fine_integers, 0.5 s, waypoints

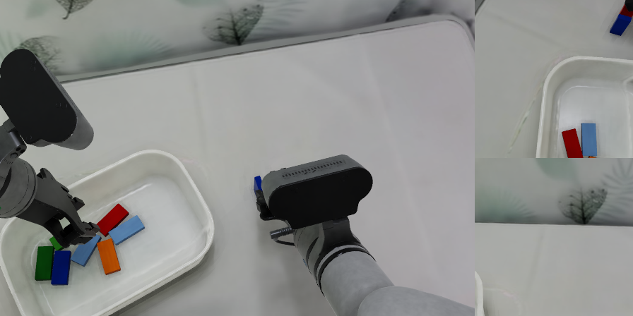R 427 -58 51, 75 13 -64, 17 -99 -1, 7. L 387 182 103, 11 -24 -96, -89 -46 1, 30. Camera 139 33 747, 42 -5 -91, -13 -99 0
42660,-5844,5070,-27702,-2344,-12890,705,38682,18150,10302,25463,-15420,3314,2983

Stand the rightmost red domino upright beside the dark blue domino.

42699,-5878,3866,-27709,-2338,-12885,136,38731,18474,10250,25827,-15497,2800,3024
